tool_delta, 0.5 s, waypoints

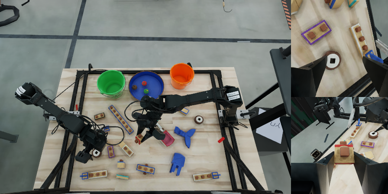R -36 827 176, -53 47 -71, -65 31 69, 31. L -281 944 121, 9 89 -45, -35 -40 -85, 66. Camera 1021, -1 90 43, 100 2 0

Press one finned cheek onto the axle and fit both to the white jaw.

R503499500500500500484 L513514510500498435499
